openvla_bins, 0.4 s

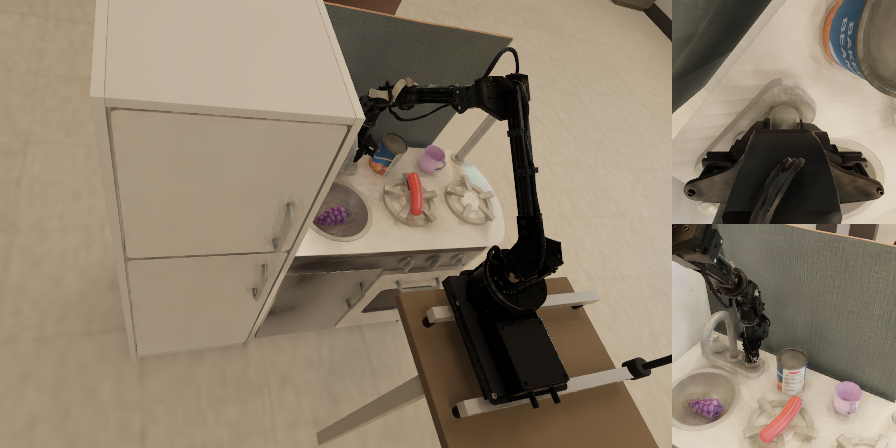R 32 -158 958, -33 55 77, 80 59 -8, 24. Camera 700, 32 -54 -78

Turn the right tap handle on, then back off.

128 128 128 122 137 142 0
